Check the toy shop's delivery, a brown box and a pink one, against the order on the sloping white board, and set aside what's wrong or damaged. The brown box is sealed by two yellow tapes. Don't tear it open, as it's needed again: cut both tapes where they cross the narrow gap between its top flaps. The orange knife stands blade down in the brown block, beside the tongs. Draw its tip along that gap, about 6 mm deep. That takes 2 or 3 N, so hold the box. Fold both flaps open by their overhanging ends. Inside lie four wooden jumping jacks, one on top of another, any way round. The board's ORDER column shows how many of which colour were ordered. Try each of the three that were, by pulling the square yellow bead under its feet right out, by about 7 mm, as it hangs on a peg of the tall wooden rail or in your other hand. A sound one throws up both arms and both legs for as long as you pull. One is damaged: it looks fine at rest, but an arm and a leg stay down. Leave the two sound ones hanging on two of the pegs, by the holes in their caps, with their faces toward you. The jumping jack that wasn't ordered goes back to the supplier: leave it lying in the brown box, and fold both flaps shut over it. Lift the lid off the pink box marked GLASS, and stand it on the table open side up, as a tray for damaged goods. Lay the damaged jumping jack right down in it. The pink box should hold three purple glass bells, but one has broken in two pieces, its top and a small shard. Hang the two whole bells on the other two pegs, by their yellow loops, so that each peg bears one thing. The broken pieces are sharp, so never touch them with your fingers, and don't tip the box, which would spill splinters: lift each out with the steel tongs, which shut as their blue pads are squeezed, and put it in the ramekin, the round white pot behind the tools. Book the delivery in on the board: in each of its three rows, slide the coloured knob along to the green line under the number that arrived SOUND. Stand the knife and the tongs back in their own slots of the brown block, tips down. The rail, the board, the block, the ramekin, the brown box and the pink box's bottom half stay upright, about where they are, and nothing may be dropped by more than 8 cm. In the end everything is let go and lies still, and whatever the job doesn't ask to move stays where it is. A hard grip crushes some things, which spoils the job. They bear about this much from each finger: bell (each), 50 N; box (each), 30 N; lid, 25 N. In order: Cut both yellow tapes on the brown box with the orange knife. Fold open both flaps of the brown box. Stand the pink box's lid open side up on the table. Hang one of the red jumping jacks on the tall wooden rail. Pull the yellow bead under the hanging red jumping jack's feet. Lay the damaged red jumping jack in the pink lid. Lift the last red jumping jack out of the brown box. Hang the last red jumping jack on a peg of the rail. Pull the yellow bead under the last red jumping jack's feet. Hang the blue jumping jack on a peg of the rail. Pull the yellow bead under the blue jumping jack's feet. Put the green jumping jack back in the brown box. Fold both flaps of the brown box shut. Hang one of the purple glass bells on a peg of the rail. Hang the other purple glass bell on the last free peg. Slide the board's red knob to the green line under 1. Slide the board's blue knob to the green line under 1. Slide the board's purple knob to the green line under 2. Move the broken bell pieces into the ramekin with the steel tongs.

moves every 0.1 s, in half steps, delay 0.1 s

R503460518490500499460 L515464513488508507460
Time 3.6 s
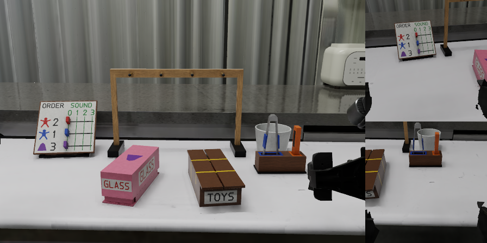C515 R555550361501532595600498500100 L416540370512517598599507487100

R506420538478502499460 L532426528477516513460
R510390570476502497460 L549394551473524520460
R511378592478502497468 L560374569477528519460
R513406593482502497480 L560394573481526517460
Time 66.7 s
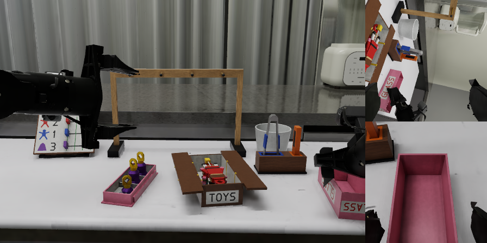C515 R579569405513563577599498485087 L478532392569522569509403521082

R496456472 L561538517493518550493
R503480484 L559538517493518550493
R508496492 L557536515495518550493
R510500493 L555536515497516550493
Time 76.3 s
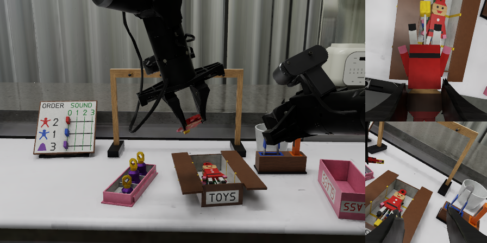C515 R535537390465525590583464542041 L501543399529594519591467526030

R439480477518472495500 L501464486482494463490
R431476476520468495500 L497462482480492459490
R443480479514474497500 L505470484482494465490
R441476479516472499500 L501464488482490461490
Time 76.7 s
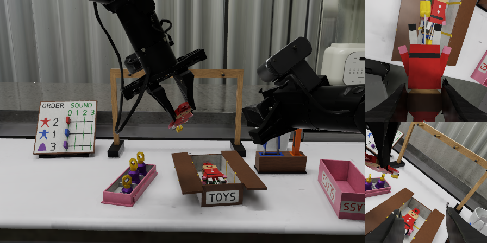C515 R524531386450516585573454552041 L496537395543590509584456533030

R433472480518468499500 L497462486480488457490
R443474483516474499500 L503468488482490463490
R439472483516472499500 L501466490482486461490
R433470484518470499500 L499462490482484457490
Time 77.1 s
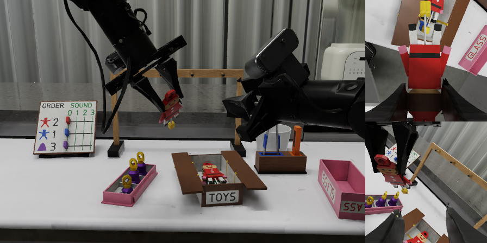C515 R516527383439509578564447556041 L491533392554584505576449540030

R443476487514474499500 L506468492484486463490
R441474485514474499500 L504466496484484461490
R441476485514474501500 L504468496486482461490
R441476485514474501500 L504468494484482461490
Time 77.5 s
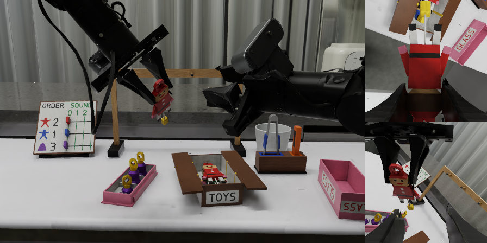C515 R507522380429504570555441559041 L488529389564577504567442547030

R460484492508482502500 L512474503488486469490
R468488494506486504500 L514476507488486471490
R470490494504488504500 L514480507488486473490
R468490494504488504500 L514480507488486473490
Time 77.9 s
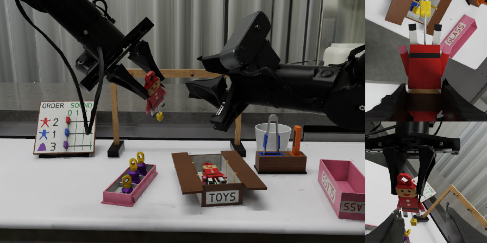C515 R501519378422499562548436560041 L485526387571570505558437552030

R472490496504488504500 L517480509488488473490
R476492499502490504500 L517482511489488475490
R480492499502492504500 L517482511489488477490
R480494499502492504500 L517484511489488477490
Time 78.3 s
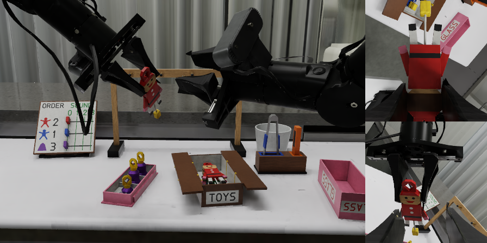C515 R497516377418496557544433560041 L484524385575566507552435555030

R480494497500492504500 L517484511489490477490
R480494499500492504500 L517484513489490477490
R486498501498496504500 L519486515489490481490
R490500503 L521488515489492483490
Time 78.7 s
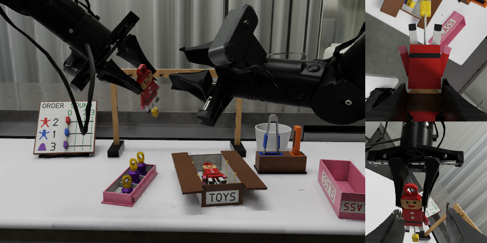C515 R495515376416495554542432559041 L483523385577563508549433556030

R494502502 L523490517489492483490
R496504504494500504500 L523492517489492483490
R496504506494500504500 L523492517489492483490
R496502506494500504500 L523492517489492485490
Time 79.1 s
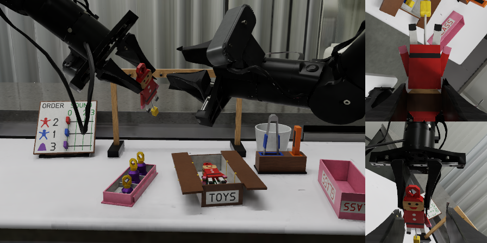C515 R494515376416495553542431560041 L483522385578562508548433556030

R498500506 L521494515489494487490
R500498504 L517496511491496488490
L512494507493498490490
L508492504498498494490
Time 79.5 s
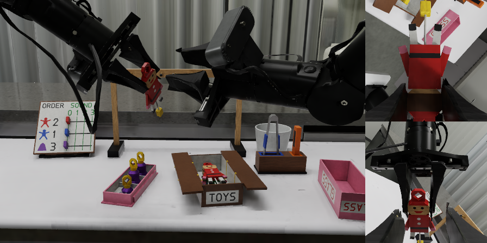C515 R494516376416495554542432560041 L485523386580559508544433560030

L504494502
L502496500
hold
hold
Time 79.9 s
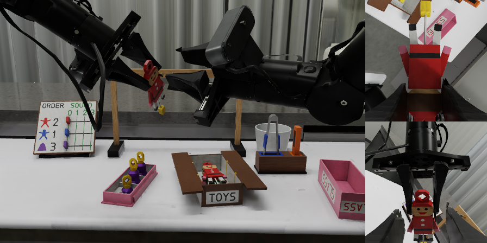C515 R494516376416494553543433561041 L485522387581558508542432560030

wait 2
R481498511500502498500
R465496520498504498500
R459496526496508496500
R473502522498508494500
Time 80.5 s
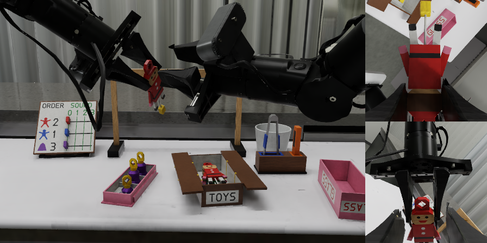C515 R490514378416494553544434561041 L485522387581558508542432560030

R479504519500506494500
R481504515
R481502515
R486502509
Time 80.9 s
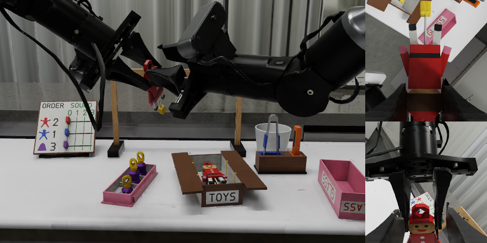C515 R486515381417496556545435561041 L485522387581558508542432561030

R488500507
R488500507
R486498507
R486498507
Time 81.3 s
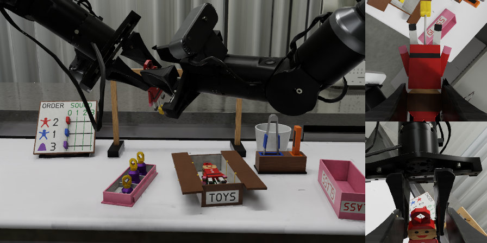C515 R484515383417496556545435562041 L485522387581558508542432561030

R486496505
R492496502
R496496498
R498496498
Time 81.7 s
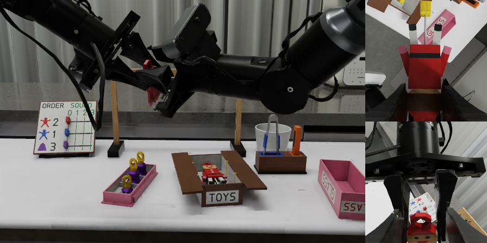C515 R482515384417496556545435562041 L485522387581558509542432561030

R500496496
R500496496
R500496496
R500498496
R500498496
R500498496502500498492
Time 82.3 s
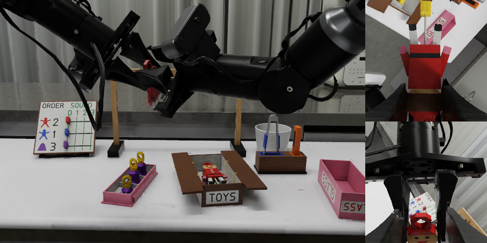C515 R482515384418497556544434561041 L485522388581558509542432561030

R500498498500500500492
R500496498500500500485
R500496498500500500485
R500498500500500500485
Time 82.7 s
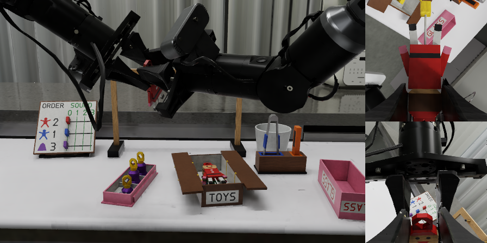C515 R482515384418498557544434561021 L485522387581558509542432561030

R500498500500498502487
R500498498500498502488
R500498498500498502492
R498498498502498502492
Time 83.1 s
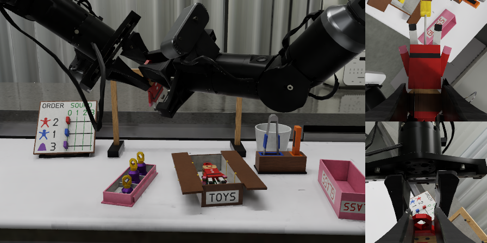C515 R482515384418498557544434561019 L485522387581558509542432561030

R498498498502498502492
hold
hold
hold
hold
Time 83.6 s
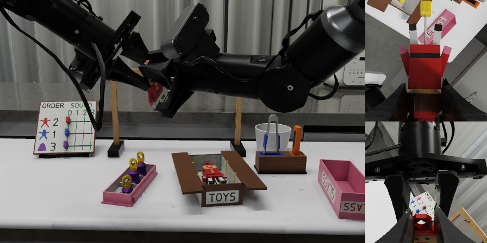C515 R482515384417497556544434561019 L485522387581558509542432561030

hold
hold
hold
L500500500500500500521
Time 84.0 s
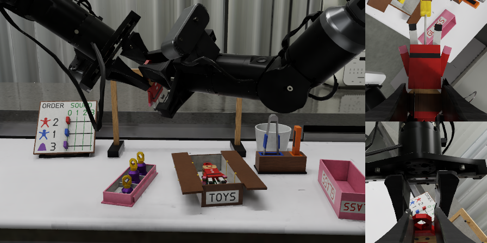C515 R482515384417497556544433561019 L485522387581558509542432561030

L500500500500500500521
L500500500500500500514
R502508502
R502508502496502496490
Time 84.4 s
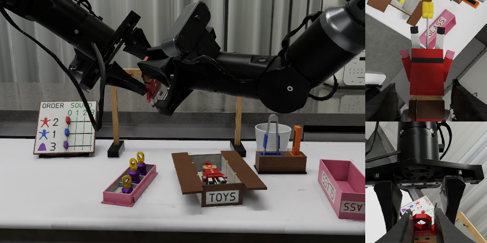C515 R482514384417495555544433560019 L485522387581558509542432561049

R502508502
R502508504
R502504502 L476484497506500502500
L450468495514500505500
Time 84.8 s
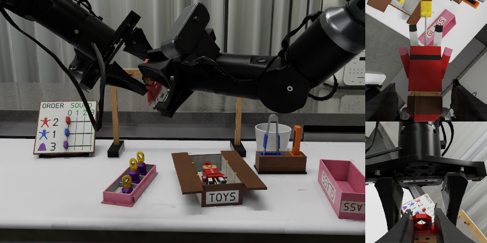C515 R482515384417496556544433561019 L485522387581558509542432561050

L446464493514500507500
L446474495527500515500
L450484501535500520500
L451504511540500528500
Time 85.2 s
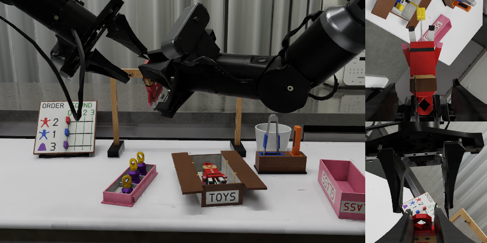C515 R482515384417497556544434561019 L477516386579560515545428553050

L449520521542498534500
R527504515500508500490 L456538532538498536500
R554510527498514498490 L462546538534500534500
R562514531496516498490 L474542533528502531500
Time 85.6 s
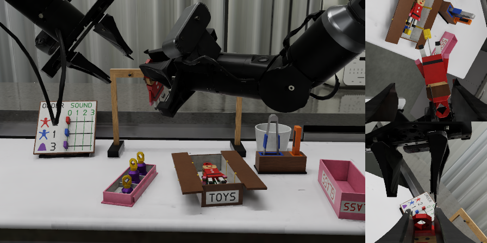C515 R485515386419497558545433559019 L470519389569568526557428539050

R559516545490522503490 L478542533528506531500
R551516559486528507490 L480546537528508533500
R543516562486528509490 L482546537526508531500
R546522574483532511490 L484552539526510535500
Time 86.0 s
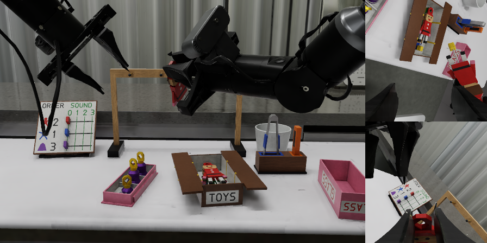C515 R492516391425499566552437557019 L468523391562573530566431529050

R549522581481536513490 L482556541528512537500
R540516566487530511490 L484546537526510531500
R542514568487530511490 L484548539526512533500
R544514574487532513490 L484548543528516535500
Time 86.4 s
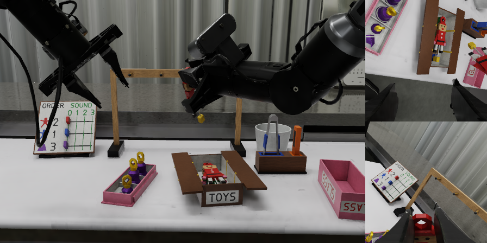C515 R499520401437501578565446554019 L467530394553578533577439519050

R537510562489528511490 L484542539526514531500
R542510566489530511490 L482542541528516533500
R544510572489532513490 L482544541530518534500
R537508562491526511490 L484538539528516531500
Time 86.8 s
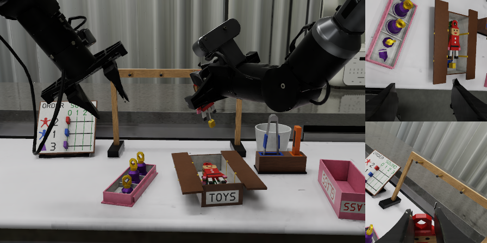C515 R505522411450505587577456546019 L465536398545582535586449508050

R542508564491528513490 L484540539528520533500
R544508568491530513490 L484540541530522534500
R537504560493526510490 L486532539528520531500
R540504564493526512490 L486534541530522532500
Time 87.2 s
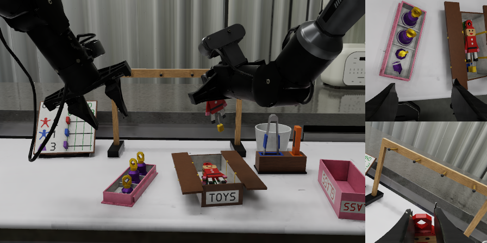C515 R511525421465508593587466536019 L464543401537585537592461496050

R542504570493528514490 L486536543530526534500
R535500560497524512490 L488530539530524530500
R536498564497524514490 L486532539530526530500
R536496570497526516490 L488532541530530532500
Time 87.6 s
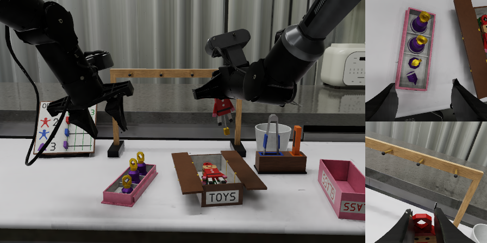C515 R517528431479512597594477523019 L462549404530587540595474485050

R529492562499522512490 L490526539528528529500
R528490567499522516490 L490528541528530531500
R524488575501522518490 L492530540528532531500
R520484567503518516490 L494524538528532529500
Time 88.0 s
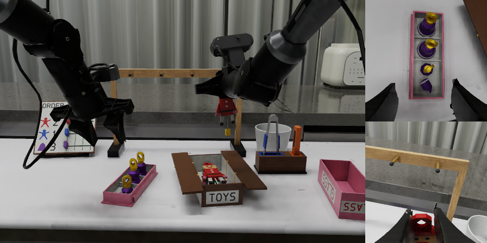C515 R522530442492515599599489510019 L461555407524587543595487473050

R516480565505514510490 L498510530523524519500
R509476560506508506490 L499498522521518511500
R505472558508504502490 L501492518518514507500
R505472548508502500490 L501490518516512507500
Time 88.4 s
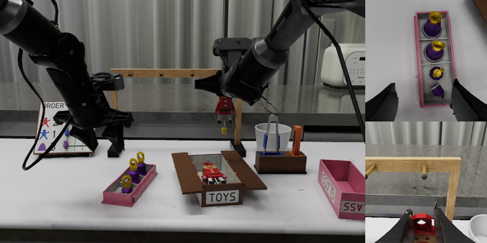C515 R524532454500515599600500500019 L460559409521587544594495466050

R504470532508500496490 L503488518516512507500
R501466526508500494490 L503488518516512507500
R499464522508498494490 L503490514514510505500
R501462522510498491490 L501494510508506504500
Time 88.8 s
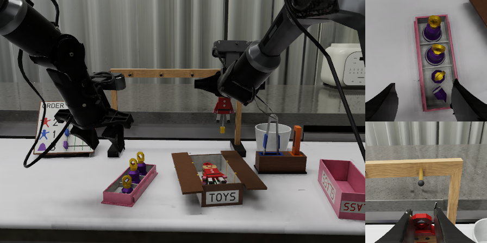C515 R524533459502516599600501498019 L460558411521586547593498462050

R501462520508496492490 L500496504
R501460518508496492490
R501460518508496492490
R501458518510496493490
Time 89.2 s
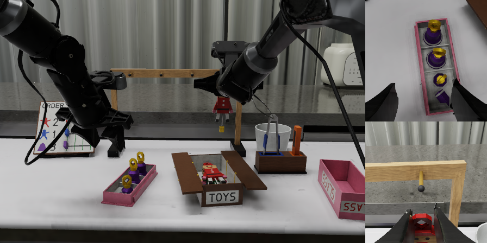C515 R524534462502516599600501498019 L460558412521585549592501460050

R503458512510496493490
R502458506510496493490
R500456502510496493490
R498454500510496493490
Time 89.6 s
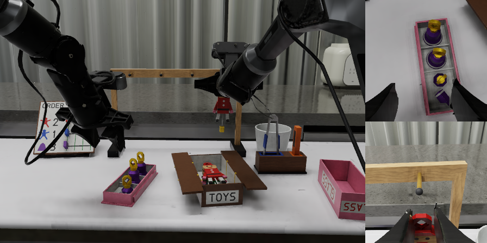C515 R524534464502516599600501498019 L460558412521585549592501460050

R498454500510496491490
R498456500510496491490
R498460498508496494490
R500466498506498496490
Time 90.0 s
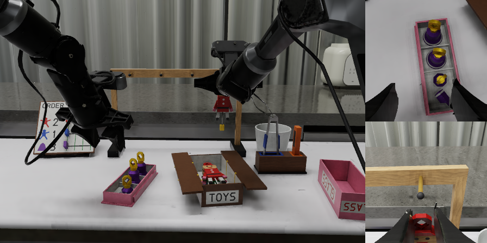C515 R524533465502515599600500499019 L460558412521585549592501460050

R500476498
R500488500
hold
hold
